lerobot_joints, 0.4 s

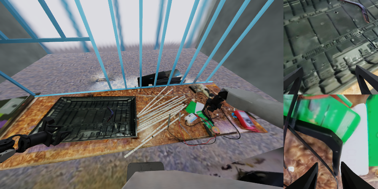R joints -61 -74 84 80 19 32 64, 533 -571 58, -2 -1 -100, 75 66 -2, 36. L joints 47 117 -87 -119 74 7 16, 338 545 167, 59 -26 -77, -40 -92 1, 87. Torso joints -67. Base. Head 0 49. Camera 160 61 695, 66 -2 -75, -3 -100 1
{"right_j1.pos": -61.3, "right_j2.pos": -74.5, "right_j3.pos": 83.9, "right_j4.pos": 80.3, "right_j5.pos": 19.1, "right_j6.pos": 31.9, "right_j7.pos": 64.0, "right_grip.pos": 40, "left_j1.pos": 46.8, "left_j2.pos": 117.2, "left_j3.pos": -87.3, "left_j4.pos": -119.2, "left_j5.pos": 73.6, "left_j6.pos": 7.0, "left_j7.pos": 15.9, "left_grip.pos": 97, "t1.pos": -67.1, "forward.pos": 0.0, "left.pos": 0.0, "turn_left.pos": 0.0, "pan.pos": 0.0, "tilt.pos": 48.8}

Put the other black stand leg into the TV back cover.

{"right_j1.pos": -61.3, "right_j2.pos": -74.2, "right_j3.pos": 83.6, "right_j4.pos": 80.3, "right_j5.pos": 19.1, "right_j6.pos": 32.0, "right_j7.pos": 63.7, "right_grip.pos": 39, "left_j1.pos": 46.8, "left_j2.pos": 117.2, "left_j3.pos": -87.3, "left_j4.pos": -119.2, "left_j5.pos": 73.6, "left_j6.pos": 7.0, "left_j7.pos": 15.9, "left_grip.pos": 99, "t1.pos": -67.1, "forward.pos": 0.0, "left.pos": 0.0, "turn_left.pos": 0.0, "pan.pos": 0.0, "tilt.pos": 48.9}
